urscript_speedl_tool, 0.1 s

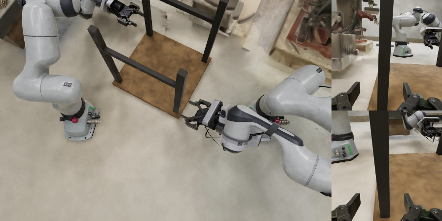R 93 990 297, -78 38 49, 53 0 85, 76. L -150 1012 823, 87 6 -50, -49 -5 -87, 75. Camera 1127, 0 96 28, 100 0 0

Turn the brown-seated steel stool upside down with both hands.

halt
